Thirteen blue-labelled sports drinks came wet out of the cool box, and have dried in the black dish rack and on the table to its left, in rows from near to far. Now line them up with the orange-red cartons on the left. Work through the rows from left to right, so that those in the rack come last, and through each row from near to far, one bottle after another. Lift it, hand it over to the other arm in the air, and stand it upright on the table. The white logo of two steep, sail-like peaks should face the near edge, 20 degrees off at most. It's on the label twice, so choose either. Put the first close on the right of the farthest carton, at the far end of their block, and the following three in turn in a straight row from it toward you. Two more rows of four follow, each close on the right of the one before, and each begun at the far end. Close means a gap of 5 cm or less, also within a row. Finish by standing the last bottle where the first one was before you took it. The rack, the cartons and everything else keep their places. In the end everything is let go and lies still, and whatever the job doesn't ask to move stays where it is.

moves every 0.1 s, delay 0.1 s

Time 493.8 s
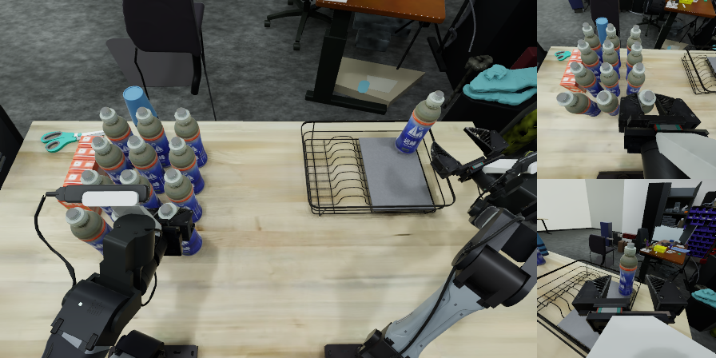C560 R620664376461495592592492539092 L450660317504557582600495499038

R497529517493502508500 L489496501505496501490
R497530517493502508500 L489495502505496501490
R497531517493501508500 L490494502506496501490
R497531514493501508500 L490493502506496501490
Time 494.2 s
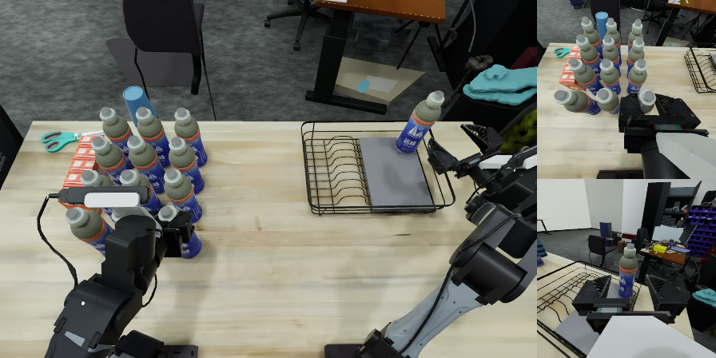C560 R619664379461495592592492538092 L450663317503559581600495500038

R498530511492501508500 L490491502506496501490
R499530509492502508500 L490489502506496501490
R499529509492502508500 L490488502507496501490
R498528508493501508500 L490488502507496501490
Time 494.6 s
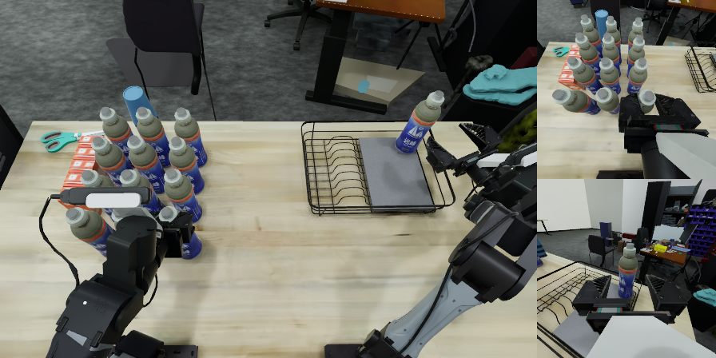C560 R619664380461495592592493538092 L449664317503559581600495500038

R498528508493501508500 L490488502506496501490
R498525507494501506500 L490490501505496501490
R499517504496501505500 L492494501503497502490
R500507501 L495496501502498502490
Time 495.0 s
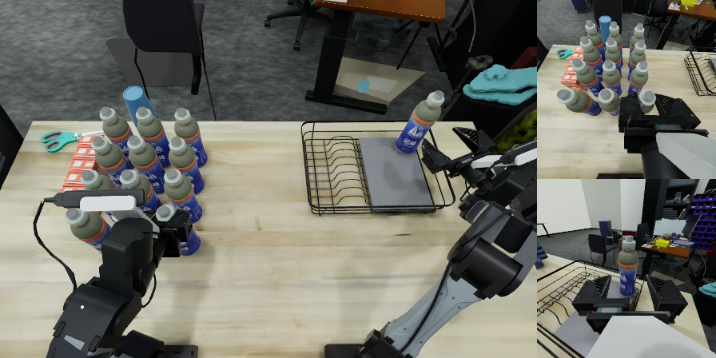C560 R618670382462498593593500538092 L448661317502555583600494502038

R500502500 L497499500
R500502499
R499502499
R499502499
